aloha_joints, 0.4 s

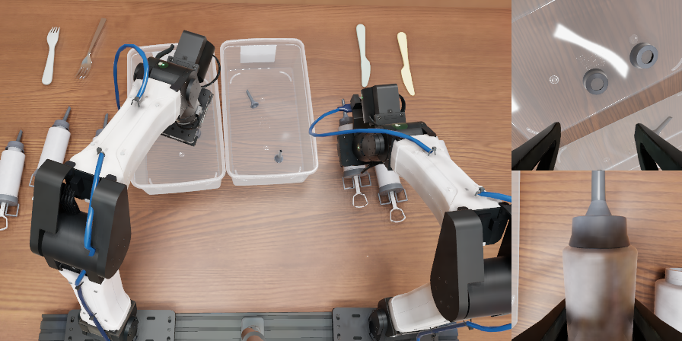R joints 8 97 57 -31 -2 0, 354 -204 55, 32 7 -94, 13 -99 -2, 43. L joints -18 111 87 -55 -3 -89, 391 129 101, 21 -1 -98, 92 -33 20, 59. Camera 22 35 892, 32 -4 -95, -1 -100 4
[-0.314, 1.931, 1.513, -0.956, -0.058, -1.554, 0.63, 0.135, 1.688, 0.988, -0.536, -0.027, -0.008, 0.46]

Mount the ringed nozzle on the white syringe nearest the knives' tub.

[-0.311, 2.128, 1.711, -1.105, -0.068, -1.828, 0.63, 0.128, 1.837, 1.103, -0.620, -0.008, -0.002, 0.39]
